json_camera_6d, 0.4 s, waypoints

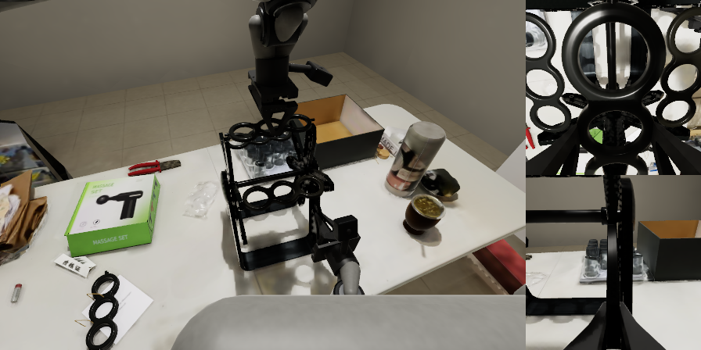R 136 102 625, -27 -69 67, 96 -20 19, 9. L 17 -105 522, 1 71 71, 27 68 -68, 55. Base. Camera 679, 0 -70 -72
{"right": {"position": [0.136, 0.102, 0.625], "rotation": [-0.005, -0.698, -0.716, 0.962, -0.199, 0.188], "gripper": 0.009}, "left": {"position": [0.017, -0.105, 0.522], "rotation": [0.963, -0.197, 0.182, 0.268, 0.678, -0.685], "gripper": 0.055}, "base": [0.000, 0.000, 0.000]}

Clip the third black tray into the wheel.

{"right": {"position": [0.136, 0.102, 0.625], "rotation": [-0.006, -0.698, -0.716, 0.962, -0.200, 0.187], "gripper": 0.000}, "left": {"position": [0.019, -0.099, 0.527], "rotation": [0.964, -0.197, 0.177, 0.264, 0.684, -0.680], "gripper": 0.014}, "base": [0.000, 0.000, 0.000]}
